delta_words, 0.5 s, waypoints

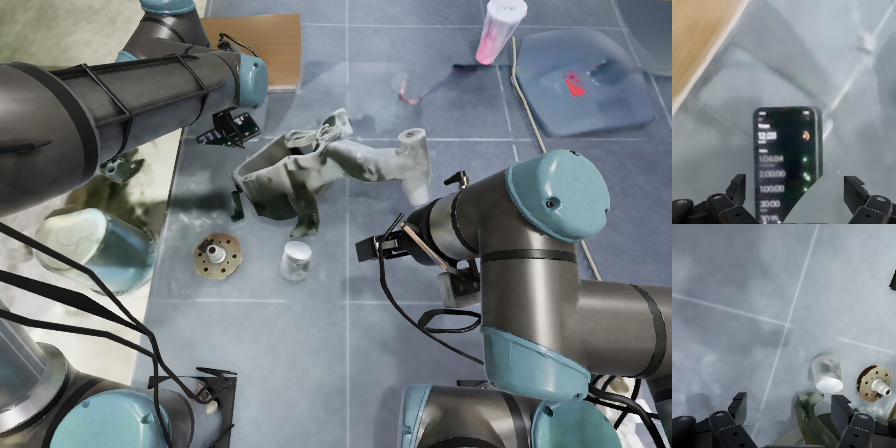R 72 550 187, -35 92 16, -92 -30 -26, 76. L -262 694 538, 1 100 -2, 53 -2 -85, 87. Camera 748, -1 92 39, 100 1 0

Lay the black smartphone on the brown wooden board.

R right 0 open 1 L right 7 down 46 away 9 tipaway 1 ccw 2 open 1
